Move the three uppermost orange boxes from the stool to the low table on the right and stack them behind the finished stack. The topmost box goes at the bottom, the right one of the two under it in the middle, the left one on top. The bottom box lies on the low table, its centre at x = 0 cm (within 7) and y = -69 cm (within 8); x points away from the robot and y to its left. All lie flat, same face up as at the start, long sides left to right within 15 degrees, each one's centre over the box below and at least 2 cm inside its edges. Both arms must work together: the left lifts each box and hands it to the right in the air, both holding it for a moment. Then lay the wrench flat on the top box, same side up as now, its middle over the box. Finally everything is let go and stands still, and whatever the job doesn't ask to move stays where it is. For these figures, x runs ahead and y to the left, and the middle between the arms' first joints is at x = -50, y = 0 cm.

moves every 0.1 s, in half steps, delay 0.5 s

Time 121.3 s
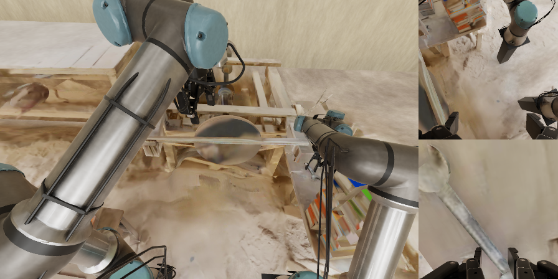C546 R641721406488593466594500467039 L500591359522597487456498410088

R518500503
R516502503
R514502503502504500500
R514502501
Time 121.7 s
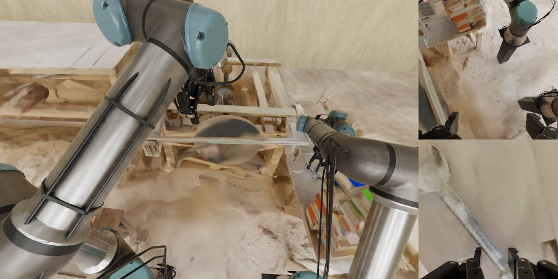C546 R643721407488594467594500466039 L500591359522597487456498410088

R512502501
R512502501
R512502501502502498500
R512502501
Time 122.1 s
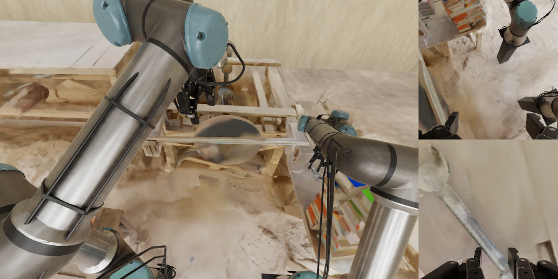C546 R645721407488594468593500464039 L500591359522597487456498410088

R500500500500500500500
hold
hold
hold
